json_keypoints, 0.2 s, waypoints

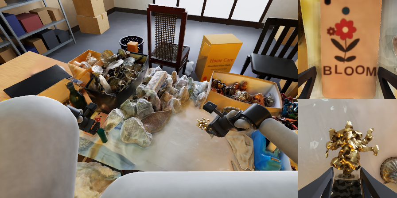R 444 -222 106, 32 27 -91, 67 -74 2, 38. L 516 379 16, 32 -13 -94, -39 -92 -1, 89. Base. Camera 65 61 695, 70 1 -72, 0 -100 -1
{"right": {"points": [405.6, -254.3, 214.7, 424.3, -200.5, 105.2, 463.2, -243.3, 106.1]}, "left": {"points": [477.5, 394.3, 128.1, 494.8, 328.6, 15.2, 537.1, 428.9, 15.8]}, "base": [0.0, 0.0, 0.000]}

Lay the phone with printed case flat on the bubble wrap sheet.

{"right": {"points": [405.8, -254.4, 214.7, 437.1, -214.6, 105.4, 450.5, -229.4, 105.7]}, "left": {"points": [478.2, 394.1, 128.6, 495.6, 328.0, 15.8, 538.3, 428.9, 16.5]}}
